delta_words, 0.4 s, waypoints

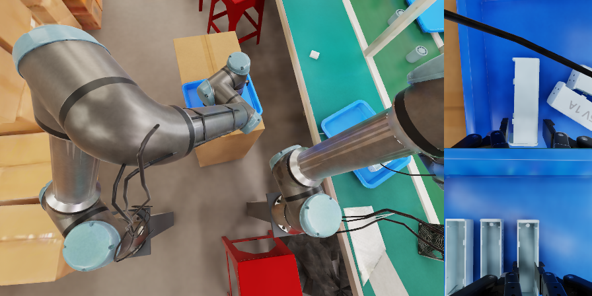R 679 734 242, -1 100 0, -50 0 86, 23. L 80 807 425, -1 100 0, -18 0 98, 46. Camera 764, 5 96 28, 100 -6 0

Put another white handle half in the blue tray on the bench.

R right 1 down 4 near 2 tipaway 0 open 15 L left 1 down 5 close 40
